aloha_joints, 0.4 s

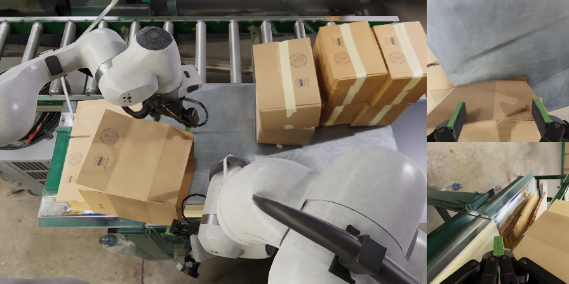R joints 47 26 6 -143 154 141 99, 265 133 -9, 19 74 -64, 22 61 76, 0. L joints -125 -70 91 -118 72 100 -40, 532 121 140, -1 0 -100, -33 -94 0, 90. Camera 70 10 958, 45 0 -89, -1 -100 0
[-2.178, -1.219, 1.584, -2.058, 1.259, 1.737, -0.697, 0.99, 0.814, 0.448, 0.100, -2.502, 2.686, 2.463, 1.725, 0.00]

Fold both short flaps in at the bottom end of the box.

[-2.135, -1.214, 1.570, -2.120, 1.263, 1.755, -0.763, 1.00, 0.845, 0.449, 0.071, -2.502, 2.683, 2.456, 1.737, 0.00]
